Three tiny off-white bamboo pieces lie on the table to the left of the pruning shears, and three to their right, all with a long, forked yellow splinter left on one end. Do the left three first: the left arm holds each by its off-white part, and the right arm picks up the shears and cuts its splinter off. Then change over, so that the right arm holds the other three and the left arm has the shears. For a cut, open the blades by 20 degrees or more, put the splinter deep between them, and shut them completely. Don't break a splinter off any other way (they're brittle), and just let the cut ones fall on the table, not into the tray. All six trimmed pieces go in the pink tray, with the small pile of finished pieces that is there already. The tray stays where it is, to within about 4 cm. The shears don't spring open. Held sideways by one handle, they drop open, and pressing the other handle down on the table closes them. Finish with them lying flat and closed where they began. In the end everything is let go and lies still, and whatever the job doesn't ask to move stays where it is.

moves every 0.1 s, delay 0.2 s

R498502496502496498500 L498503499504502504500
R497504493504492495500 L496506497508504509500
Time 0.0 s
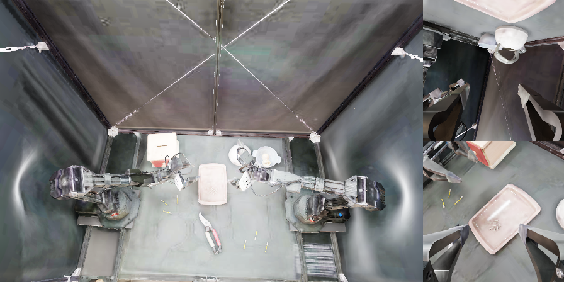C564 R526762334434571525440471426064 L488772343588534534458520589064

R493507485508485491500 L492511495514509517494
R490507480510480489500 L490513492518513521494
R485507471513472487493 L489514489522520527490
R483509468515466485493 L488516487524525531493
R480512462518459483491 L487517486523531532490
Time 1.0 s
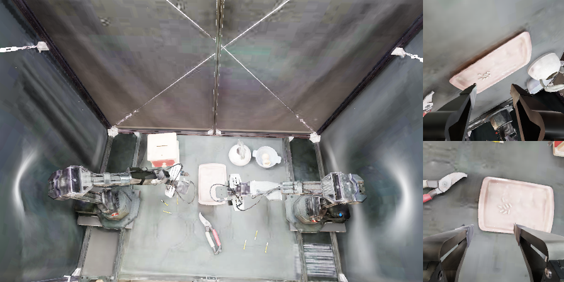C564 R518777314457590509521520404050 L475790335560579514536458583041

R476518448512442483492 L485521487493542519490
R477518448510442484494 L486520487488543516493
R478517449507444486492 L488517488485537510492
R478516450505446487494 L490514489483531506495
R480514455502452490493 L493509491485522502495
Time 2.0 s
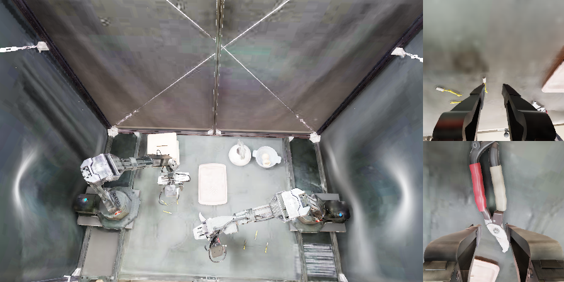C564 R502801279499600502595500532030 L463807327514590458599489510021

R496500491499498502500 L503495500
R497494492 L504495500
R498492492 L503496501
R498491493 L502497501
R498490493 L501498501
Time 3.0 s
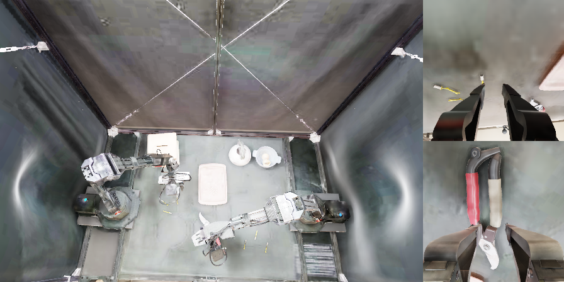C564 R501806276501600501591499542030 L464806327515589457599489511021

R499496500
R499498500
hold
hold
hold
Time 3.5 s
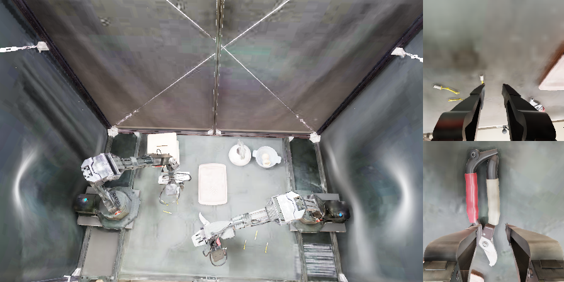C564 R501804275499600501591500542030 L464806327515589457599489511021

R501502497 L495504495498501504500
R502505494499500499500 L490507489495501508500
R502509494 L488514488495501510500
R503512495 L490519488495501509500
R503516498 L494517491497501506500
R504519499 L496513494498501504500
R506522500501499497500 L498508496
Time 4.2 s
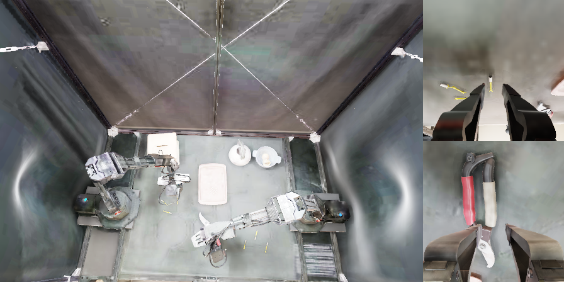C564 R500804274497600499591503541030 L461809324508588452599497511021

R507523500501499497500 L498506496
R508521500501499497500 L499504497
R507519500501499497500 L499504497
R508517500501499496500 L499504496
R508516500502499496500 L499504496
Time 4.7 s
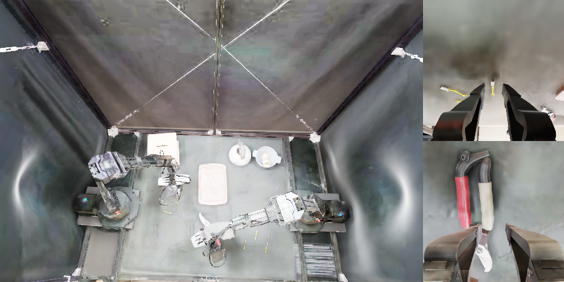C564 R499807274496600499591505541030 L460811324506587452599499511021

R508514500502499496500 L499503497
R507513500501499496500 L499502499
R507513500501499496500
R507513501501499497500
R505509501
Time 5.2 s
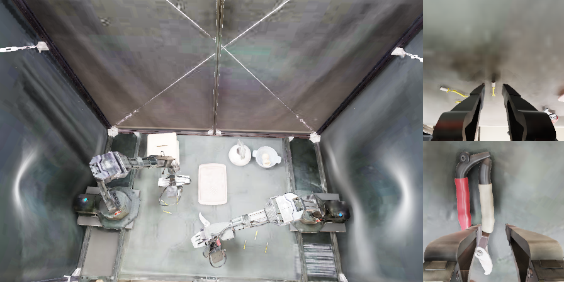C564 R500808273497600499591504541030 L460812323505587451600500510021

R504506500
R503504500
R501502500
hold
hold
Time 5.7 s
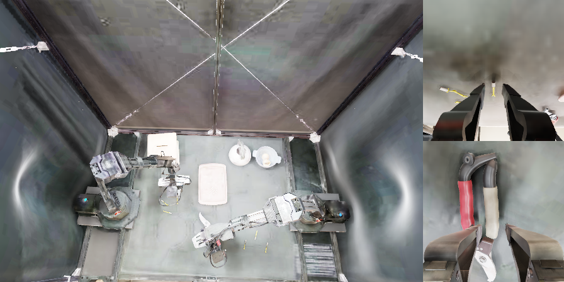C564 R501811274499600500591501542030 L460812323505587451599500510021

hold
hold
R500501500 L500500499
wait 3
R500507500 L500503498
R500509500 L500504497
R500507500 L499504497
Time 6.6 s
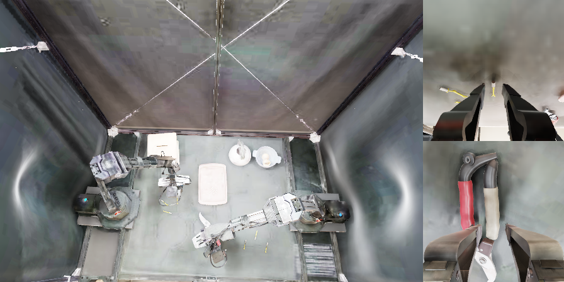C564 R501812274499600500591501542030 L460812323505587451600500510021

R500506500 L499504498
R500505500 L499504497
R500505500 L499503497
R500505500 L499503497
R500505500 L498503497
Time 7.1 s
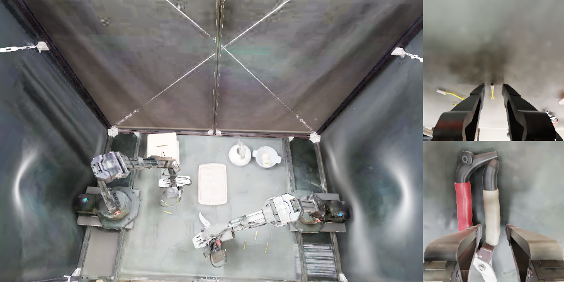C564 R501814274499600500591501542030 L461813323505587452599500510021

R500504500 L499503498
R500503500 L499504497
R500503500 L499504497
R500502500 L499503497
L499503498
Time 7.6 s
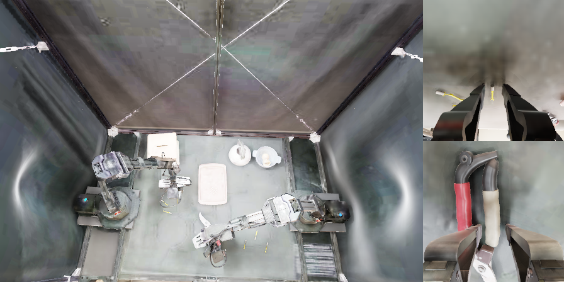C564 R501815274499600500591501542030 L461814322505587452599500511021

R500501500 L498503498
R500500500 L498502498
L498502498
L500500500500500500500
L500500500
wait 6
L499500499
L498499499499501500500
L498499498
L498499499
L498500499
L499501499
L498501499500500500495
L498501499500500500495
L498501499500500500492
L499501500500500500492
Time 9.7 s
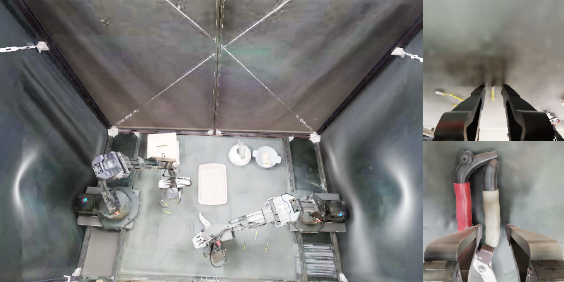C564 R501815274499600500591501542030 L461814321505587451599500511018

L499501500500500500493
L499501501500500500495
L499501501500500500495
L499501501500500500495
L499501501
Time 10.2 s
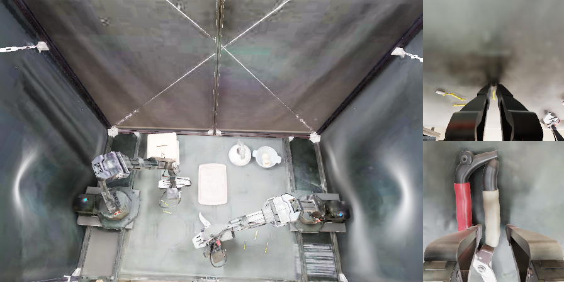C564 R501815274499600500591501542030 L460814321505587451599500511005

L499501501
L499501501
L500501500500500500506
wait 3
R500498500
R500497500
R500497501500500500470
R501498500500500500470
R500497500500500500482
R500497500500500500482
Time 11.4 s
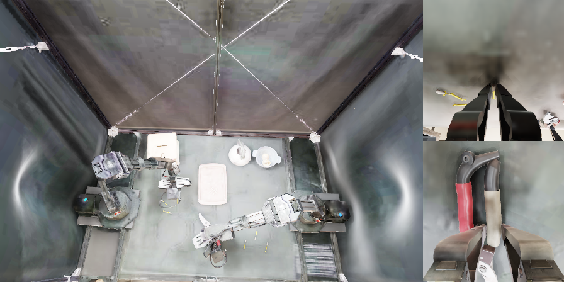C564 R501815274499600500591501542018 L460814321505587451599500511003

R500497500500500500482
R499489500 L500496501502498499500
R498481500 L500491501503496498500
R494472497498504507490 L500482501506492495500
R488462495496508514490 L501474500508490493500
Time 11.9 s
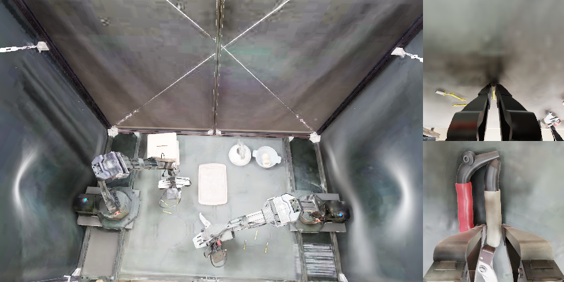C564 R502815274501600500591499542019 L460814321506587452599499512003

R484464492492513521490 L505473497510483491500
R484473491490515523490 L507476495510478491500
R484480490488516524490 L509484491509473492500
R484482489488516524490 L509490489507470492500
R484481489486516523490 L510496487505469492500
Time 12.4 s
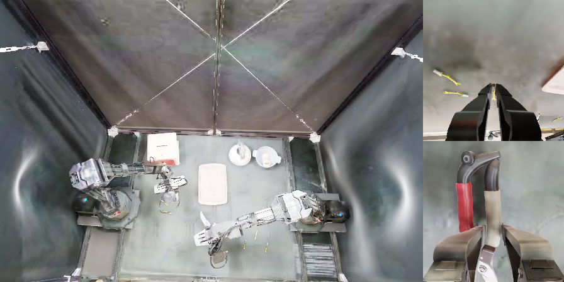C564 R499807272480598494594521527019 L461805320524591467593488534003

R483481489486515523490 L511497488503469491500
R484481490484515522490 L511499488501470490500
R483480490484514522490 L512498488499471489500
R483480490483514522490 L511499488497472489500
R483480490482513522490 L511498488496472488500
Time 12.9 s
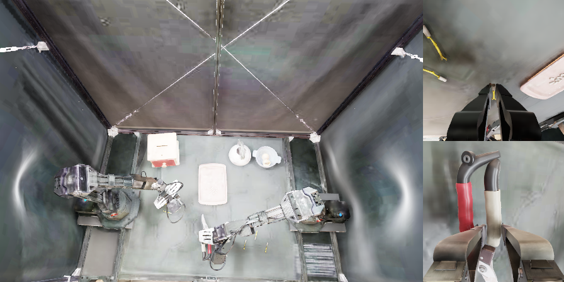C564 R494804269449585484586551498019 L465804314546588488566476571003

R483479490481512521490 L511498488495472488500
R484479490480512521490 L511498488494473487500
R485481491481510519490 L510500488493475487500
R487484491483508517490 L511500488493477486500
R492492494492503512490 L511500488493479485500
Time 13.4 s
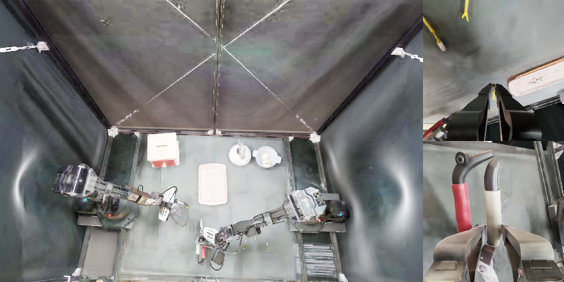C564 R488799265425562477565568468019 L470804308562578504524476594003

R497499495500499509490 L511500488493480484500
R500503497505497506490 L511500488493481483500
R501503498506496504490 L511501487493483483500
R500502499505497503490 L513502487494486485500
R500501499504497503490 L515503487495489487500
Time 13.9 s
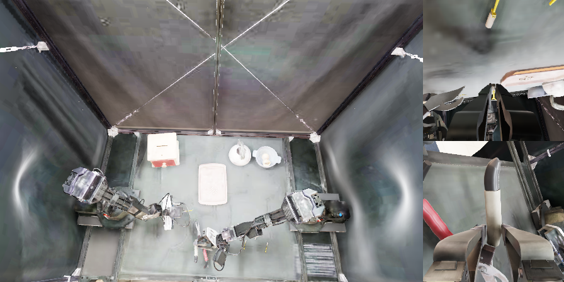C564 R486797263416549475555576465019 L474805301575564517488488599003

R499501499502499502490 L518503488496492489500
R499499498 L519503488497495491500
R498499499 L517503489498497494500
R498499499 L516502490498498495500
R498499499 L512500493499499496500
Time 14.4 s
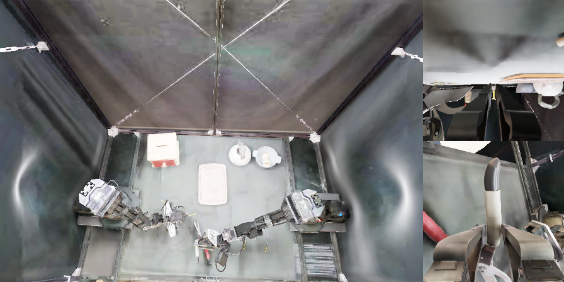C564 R487798263416549475555579471019 L479808296580554524473498596003

L508498495499500496500
R498499499 L506497497
R499499499 L505496497
R499498499 L505496497
L504496497
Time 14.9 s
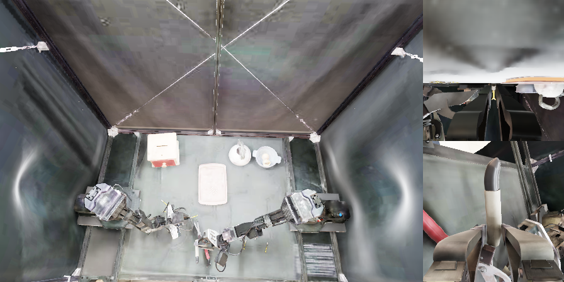C564 R487798263416548475554579471019 L481809295581553525471500596003

L503497498
L503498499
L502499499
hold
hold
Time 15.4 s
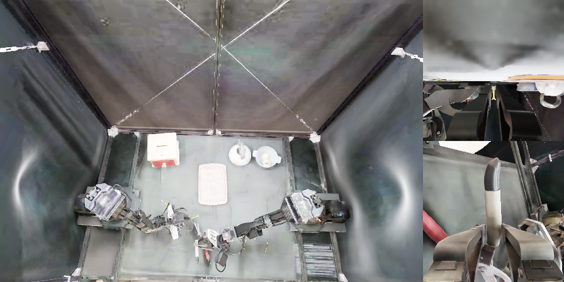C564 R487798263416548475554579470019 L482809294582551524471500596003

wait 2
L500499496
L500498493500499501500
L501496488
L501495485
L503494486
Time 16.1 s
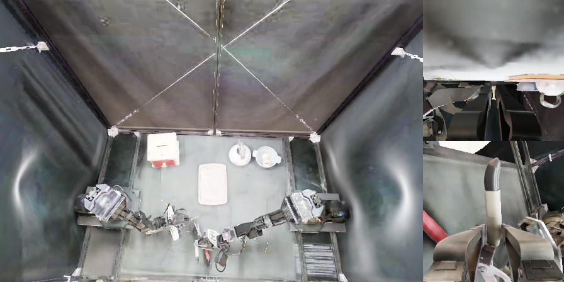C564 R487798263416548475554579470019 L482808293582551525470501596003

L505492487
L506492490
L505493492
L504494495
L503494495
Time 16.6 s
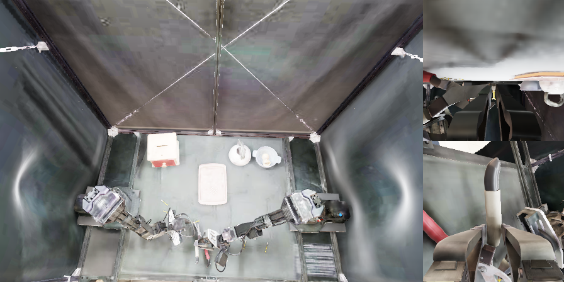C564 R487798263416548475554579470019 L484807288581552526470500595003

L501495497
L501495496
L501495497
L501496497
L501497497
